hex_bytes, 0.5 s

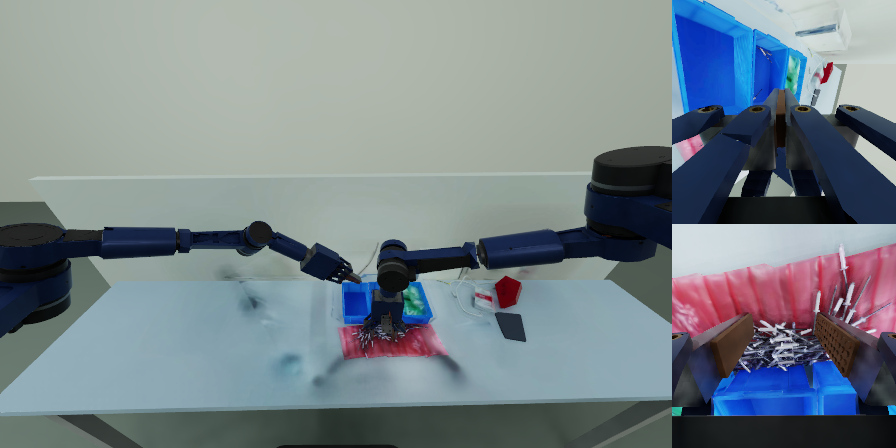R 141 666 400, 3 100 -2, -99 3 11, 55. L 62 530 505, 77 62 13, 61 -78 11, 0. Base. Camera 696, 0 54 84, 100 0 0

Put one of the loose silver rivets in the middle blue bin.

8078118257E57FD7F1701800800800800800800FFF800800800
